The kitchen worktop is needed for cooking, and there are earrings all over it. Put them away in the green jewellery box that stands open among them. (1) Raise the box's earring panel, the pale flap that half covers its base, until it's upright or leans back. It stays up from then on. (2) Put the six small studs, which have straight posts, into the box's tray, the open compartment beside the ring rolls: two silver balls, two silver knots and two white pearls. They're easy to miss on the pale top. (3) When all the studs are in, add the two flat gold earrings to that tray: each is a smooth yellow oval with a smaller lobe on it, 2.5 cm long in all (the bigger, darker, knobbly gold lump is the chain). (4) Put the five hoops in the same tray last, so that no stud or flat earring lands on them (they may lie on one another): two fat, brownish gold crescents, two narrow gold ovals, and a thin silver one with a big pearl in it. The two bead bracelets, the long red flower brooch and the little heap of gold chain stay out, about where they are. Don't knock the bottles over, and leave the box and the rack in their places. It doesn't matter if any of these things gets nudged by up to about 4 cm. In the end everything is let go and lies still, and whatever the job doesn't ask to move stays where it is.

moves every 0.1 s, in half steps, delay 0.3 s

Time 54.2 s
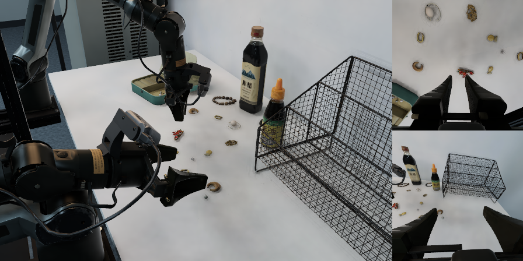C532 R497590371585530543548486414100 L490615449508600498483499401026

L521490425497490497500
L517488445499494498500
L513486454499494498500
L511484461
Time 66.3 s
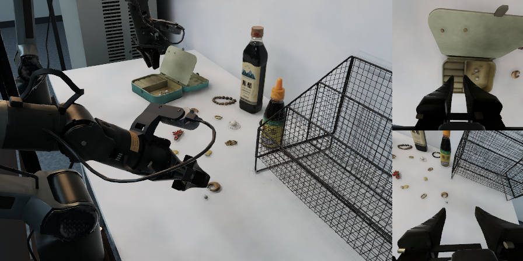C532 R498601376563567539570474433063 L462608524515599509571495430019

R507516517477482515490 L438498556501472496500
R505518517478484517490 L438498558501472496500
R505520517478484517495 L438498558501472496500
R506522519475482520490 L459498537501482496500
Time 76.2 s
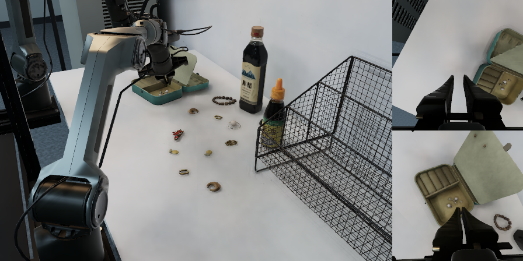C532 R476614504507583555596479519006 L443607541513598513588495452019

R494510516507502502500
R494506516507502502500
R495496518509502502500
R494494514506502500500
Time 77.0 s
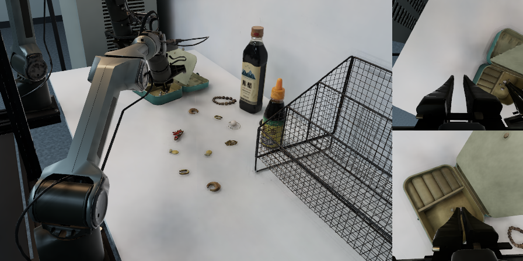C532 R474623511507583556596480518006 L443607541513598513588495452019

R500488506504500499514
R500484506504500501510
R500482506
R500480506
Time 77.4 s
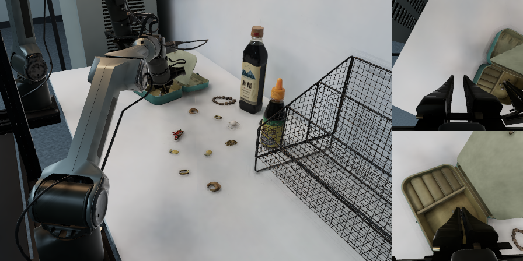C532 R474624511507582557596480518011 L443607541513598513588495452019

R502480506
R502480506
R502480506
R502480506
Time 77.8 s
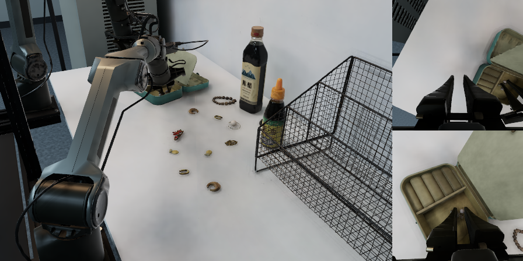C532 R474625511506582557596480518016 L443607541513598513588495452019

R502478506
R501478504
R501478504
R501480504
R501480504
R501478504
R501480504
R501482504
R501486504
R501486504
R501486504
R501486504
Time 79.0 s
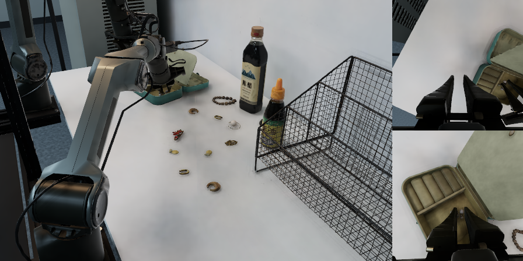C532 R474624512506581558596480518016 L443607541513598513588495452019

R501486504
R501486504
R502488501
R501490502
R501492502
R500492500
R502492499
R502492501
R501492502
R500492500
R500492500
R501494502
R501494502
R502494501
R502466501504502499500
R501438502
R507420488502504499500
R510410476501506502500
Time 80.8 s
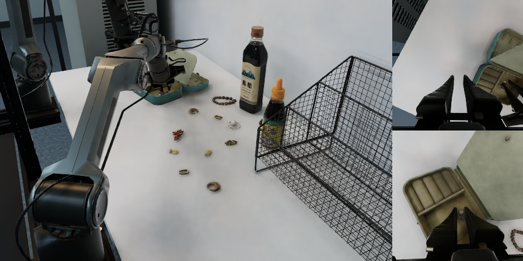C532 R474623512506581558596480518016 L443607541513598513588495452019

R521430452497510503500
R530460433493512504500
R536482425491514505500
R542490423493514504500
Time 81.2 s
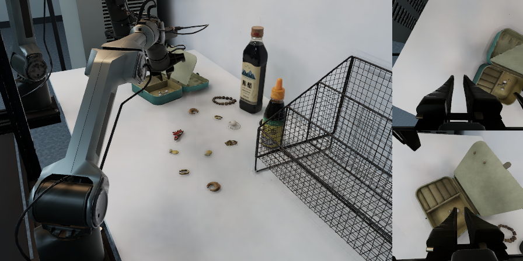C532 R474609509507581559597480516016 L443607541513598513588495452019

R542492423495516504500
R540494423497516503500
R540494423497516503500
R542496423497516503500
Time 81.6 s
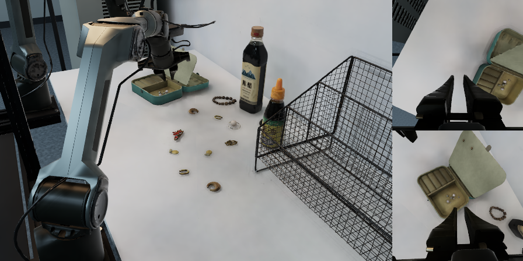C532 R479608497508584553598484511016 L443607541513598513588495452019

R540496423496516501500
R541496421496516501500
R539498421497518503500
R539498421497518503500
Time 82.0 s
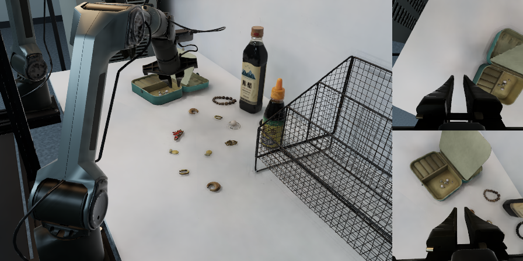C532 R485607482510587549599487502016 L443607541513598513588495452019

R539498421499518502508 L507502481500506500500
R539498420497518503508 L514502462498512501500
R539500421497518503500 L521504450498518501500
R539500420497520503507 L527504436499524502500
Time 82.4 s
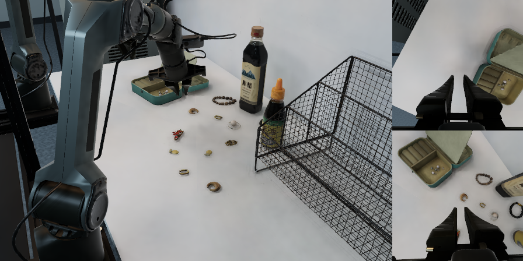C532 R491607469513588545599489493020 L443607541513598513588495452019

R537500420497522503506 L530504424499530502500
R535500421497522503500 L532504419499532502500
R536500418497522503507 L527504429499530502500
R538502418497522503507 L525504436499528502500
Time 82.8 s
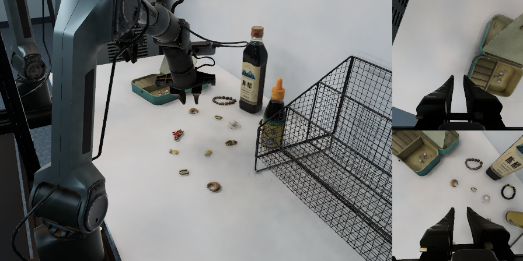C532 R496606455515590541598491483029 L447608531513599510581495442019

R538502418497524503500 L521504444499526502500
R536502418497524503507 L521504444499524502506
R536502418497526505507 L520504442499524502506
R536502418495526506500 L518504442499524502500
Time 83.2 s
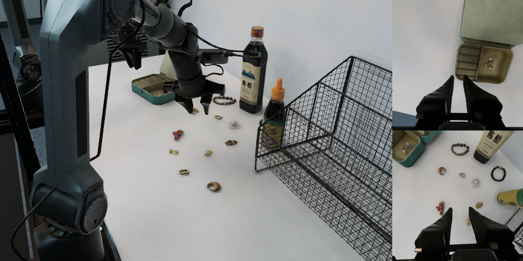C532 R502606442518591537596493472035 L451609520514599507571495429019

R534504417495528506506 L518504442499524504500
R531506414495528506506 L518504442499526504500
R528508412494528508500 L516504443499526504500
R529508410494530508507 L517504445499526504500
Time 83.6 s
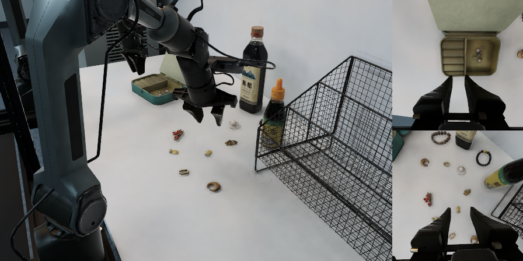C532 R509606429521592533591494459045 L455609511514599505561495421024

R529506410494532508507 L516504443500526506500
R526506413494532508500 L517506445500526506500
R526508413495532510506 L519506444500524506500
R526508411495534510506 L519506446500524506500
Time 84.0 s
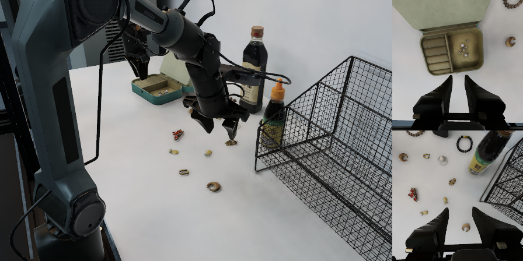C532 R515606416524593527583495445053 L458609501514599503549495413024

R526508411495534510500 L519504446500524506500
R520508421496530507500 L523506439502528506506
R517508430496528507500 L526506427502532506506
R513508438496526507500 L529508422502534508500
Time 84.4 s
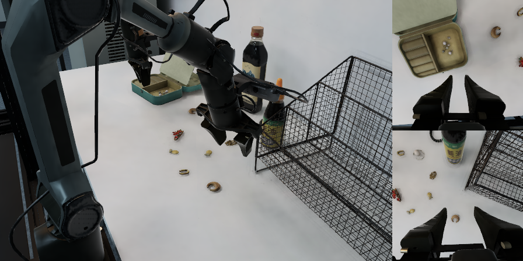C532 R520606402525595521572497430059 L462610492513599500538495407024

R513506440498526507500 L528508421502534508500
R513506438498526507500 L528508421502534508500
R513506438498524509500 L529510422502534508500
R511508440498526509500 L529510422502532508500
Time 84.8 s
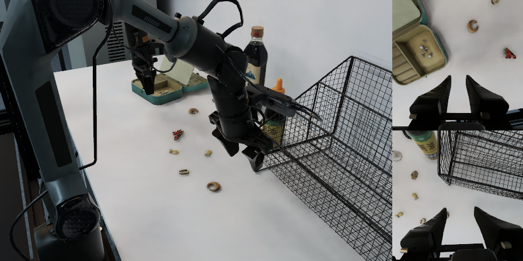C532 R524606393525595516561497421059 L467611479511599498521496402029

R511508440498526509500 L529510422504530507500
R514506442498524507500 L526510421504530507500
R516506443498526507500 L526510421504528507500
R518506442498526509500 L526510421504528507500
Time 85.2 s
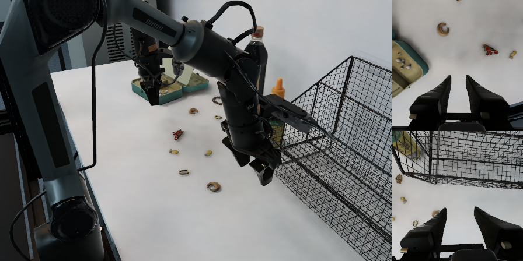C532 R528606383525596512550499413059 L472612466508600496504496400029

R519506444498526509500 L527510423504526507500
R519506444498526509500 L527510423504526507500
R517506447498524507500 L528510425506524507500
R516506449500522506500 L525510430506522507500
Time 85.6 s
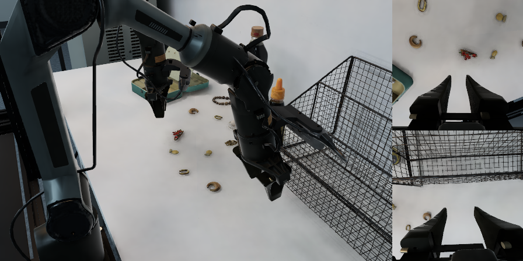C532 R531607374523597508537499407059 L477614452505600496489496401029

R511506461500518506500 L517508451506518505500
R509506466500516506500 L511506461506514505500
R508504471500514506500 L511506467506512505500
R507504473499512504500 L511506467503510503500
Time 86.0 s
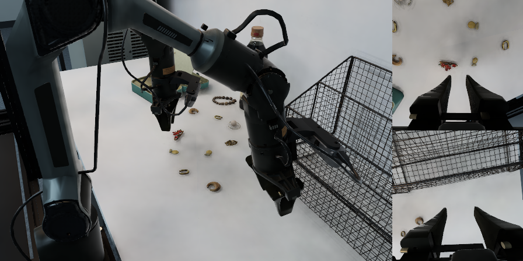C532 R534607366522597505526500403059 L482616440503600496478497403029

R506504477499512504500 L508504472503510503500
R504506480499510504500 L506504479503508503500
R503506482499508504500 L505504482503508503500
R501506483499508504500 L503504482505508503500
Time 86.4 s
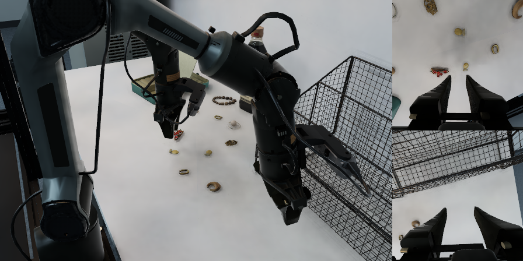C532 R536607362521598504520500402059 L484616435502600497473497404029

R502504485499508504500 L504504484505508503500
R502504485499508504500 L504504484503506503500
R502504487499506504500 L503504489503506503500
R499506490499504504500 L500502494503504503500
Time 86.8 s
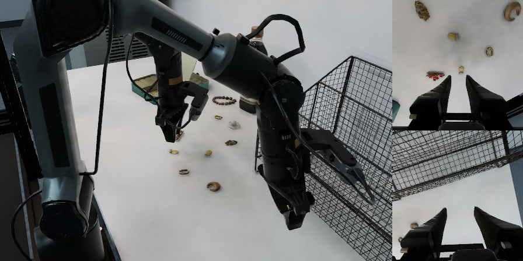C532 R537607360521598504517500401059 L485617431501600497470497404029

R498506492 L499502496
R496506495
R496504495
R497504497
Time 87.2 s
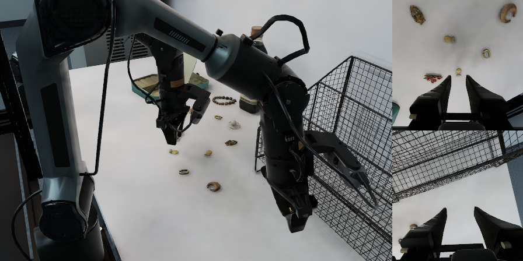C532 R537607359520598503515500401059 L486617430501600497469497405029

R497504497
R497504497
R497504497
R497504497
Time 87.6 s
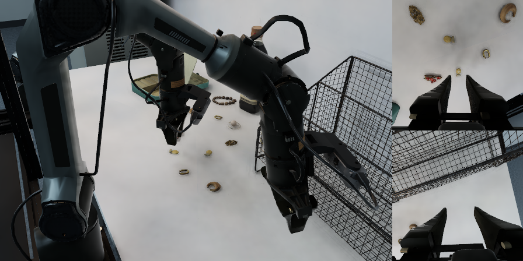C532 R537607359520598503515500401059 L486617430500600497469497405029

R497506497
R497506497
R499504496
R499504496
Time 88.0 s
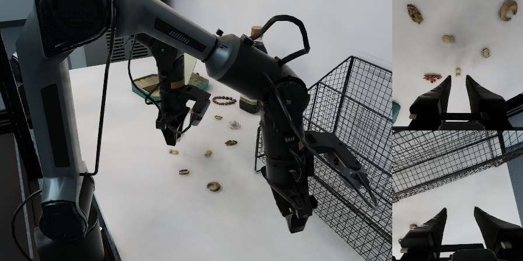C532 R537607359519598503515500401059 L486617430499600498468498405029

R499502496
R499502496
R499502496
R499502496
R498502499
R498502499
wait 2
L500516500
L499532502
L498530501
L498536501
L498536501
L500534500
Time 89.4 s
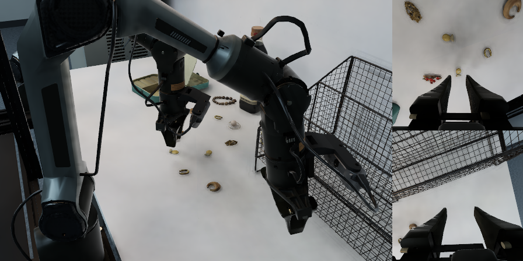C532 R537607359519598503514500401059 L485620430499600499468498405029

L498526501
L498522501
L500522500
L500524500
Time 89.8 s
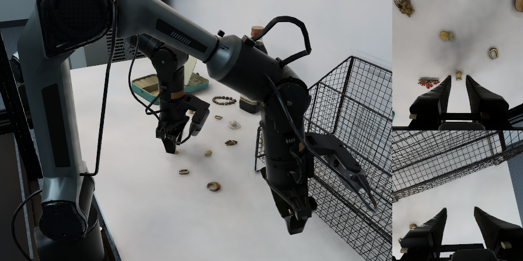C532 R537607359519598503514500401059 L485624430499600499468499405029

L498522501
L498518501499500498495
L498516501499500498495
L498514501500500500492
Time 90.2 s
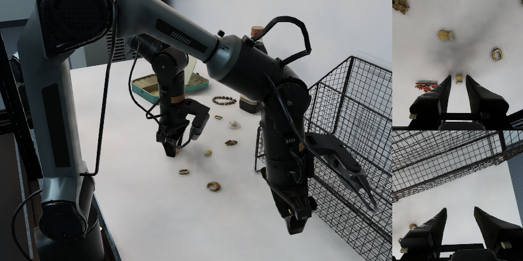C532 R537607359519598503514500401059 L485626431499600499468499405029

L497512503500498500492
L497510505500498500492
L497508505501498502492
L497508505501498502493
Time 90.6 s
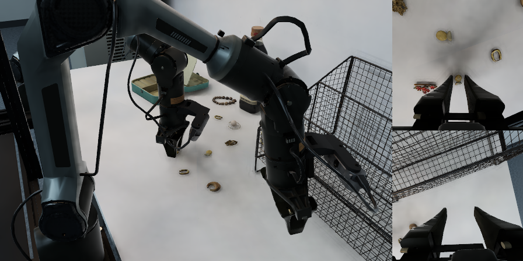C532 R537607359519598503514500401059 L485626430500600499468498405019

L495508506501498502494
L497510505500498500495
L497510505500498500495
L497510505501498502506
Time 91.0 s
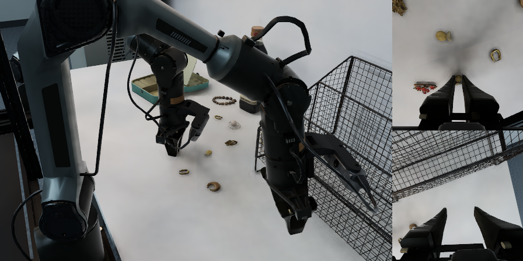C532 R537607359519598503514500401059 L485626430500600498468498405013

L497510505
L497508505
L495508506
L497510505
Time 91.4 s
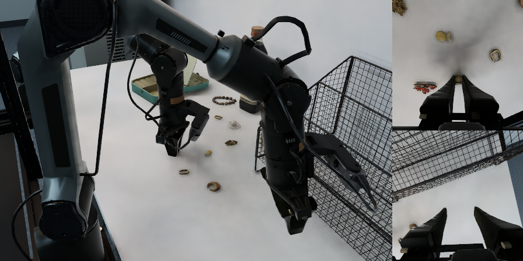C532 R537607359519598503514500401059 L485626430500600498468498405013

L497510505
L495508506
L497508505
L497510505
L497472509500510500500
L496434514500522500500
L493426540502532499500
L493428561501534498500
L495444573499532496500
L488468585502530499500
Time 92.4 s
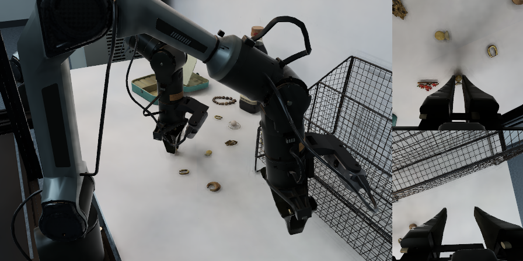C532 R537607359519598503514500401059 L484620431499600499457499410013

L483482591502528499500
L485488590502528499500
L487490589499526498500
L491490588499526496500
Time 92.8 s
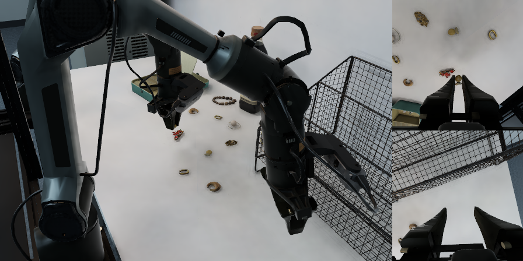C532 R537607359519598503514500401059 L483613443500600499441499419013

L492490586499526496500
L492492584499524496500
L490494584499524496500
L489494581498522494500
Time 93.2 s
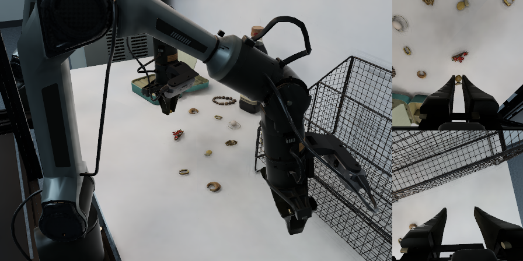C532 R537607359519598503514500401059 L481611459499600500429499430013

L489496583498520494500
L489498583499516496500
L489498583499512496500
L487500583497498497500
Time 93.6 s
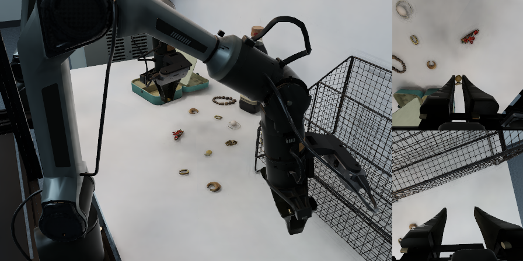C532 R537607359519598503514500401059 L479610473500600500420500440013

L487500583497484497500
L487500581497474497500
L489510581497472497500
L489518581497470497500
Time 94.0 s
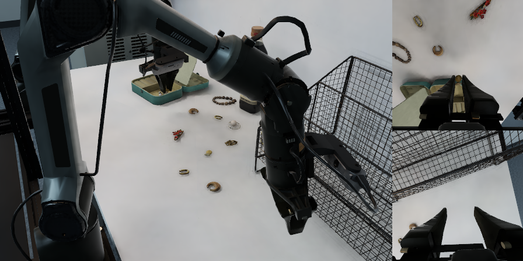C532 R537607359519598503514500401059 L477610487500600500418500443013

L487524577499472496500
L489544555498480499500
L491564534498486499500
L494564516498492499500
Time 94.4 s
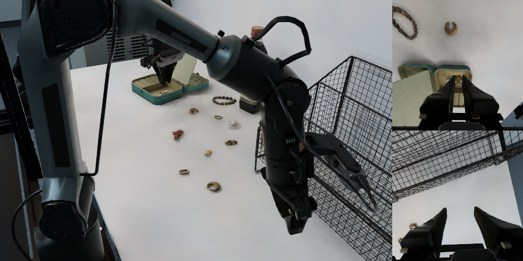C532 R537607359519598503514500401059 L476611501501600500428501431013

L497554505498494499500
L499532502498494499514
L498516501498494499510
L498510501
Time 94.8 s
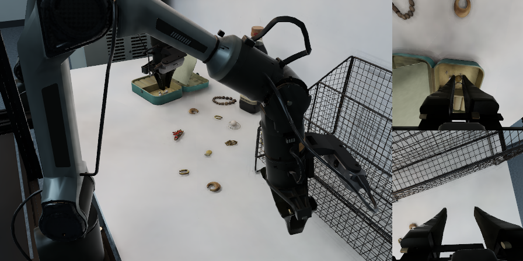C532 R537607359519598503514500401059 L475620505501600500431501428013

L496508499
L496508499
L496508499
L496466495498498499500
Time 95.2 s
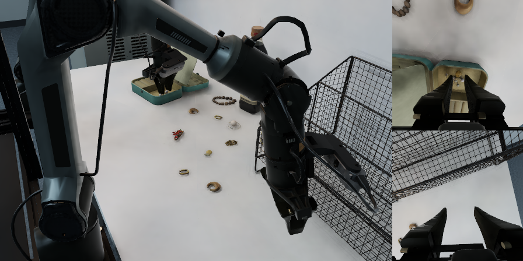C532 R537607359519598503514500401059 L475621505501600501431501428023

L498426488
L501422462498506499500
L504434443498514499500
L506466421498520499500
L510486414498522501500
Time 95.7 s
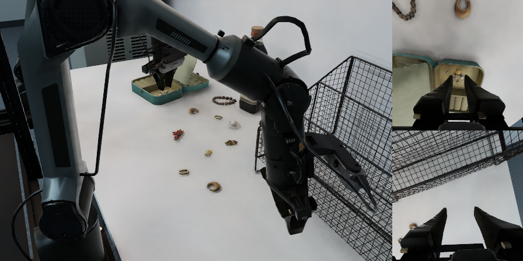C532 R537607359519598503514500401059 L475614504502600500430502429023

L512494413500524500500
L518498415499514498505
L523500418499504496505
L526504421497496497500
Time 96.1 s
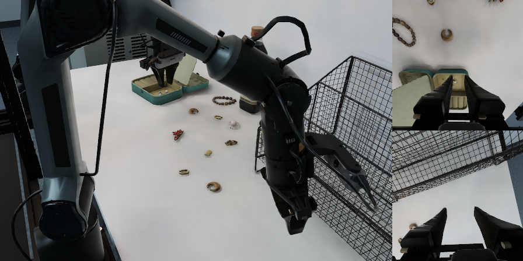C532 R537607359519598503514500401059 L477610490502600499420501440023

L533508423497486497506
L538508424496480495506
L540508423496476495500
L540508425494474495505
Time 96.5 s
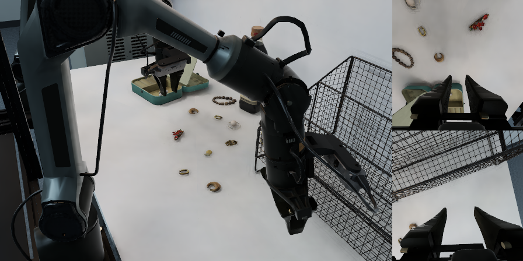C532 R537607359519598503514500401059 L482610476503600499418502442030

L542510425494472495505
L542510425494472495500
L540510425494470495505
L540508425493470496505
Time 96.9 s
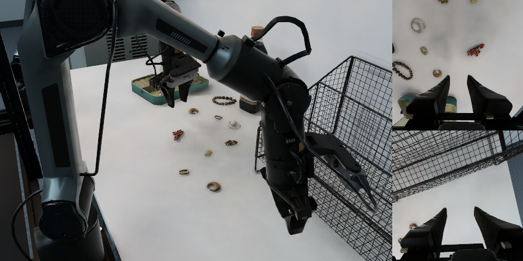C532 R537607359519598503514500401059 L488612465506600498425503434036

L538508426493470498500
L538508426493470498500
L536508426493468498500
L532508434493470498500
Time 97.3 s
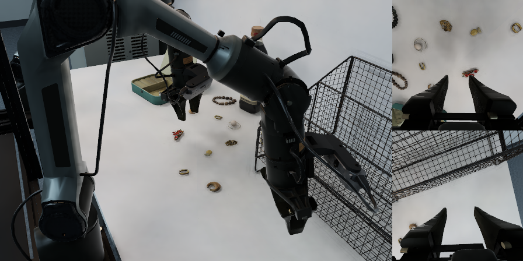C532 R537607359519598503514500401059 L496614450510599496436503423042

L524506453494476500500
L520504463496480499500
L517502468496482501500
L516502468496484501500
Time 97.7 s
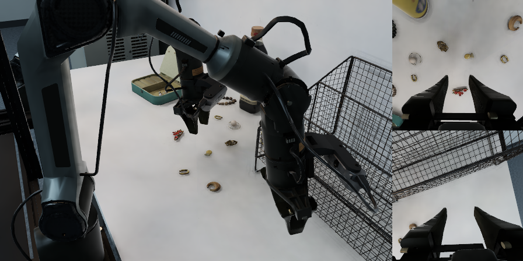C532 R537607359519598503514500401059 L502616438512599494448501415042

L513502473496486501500
L510502478498488499500
L509502483498488499500
L510500484498490499500
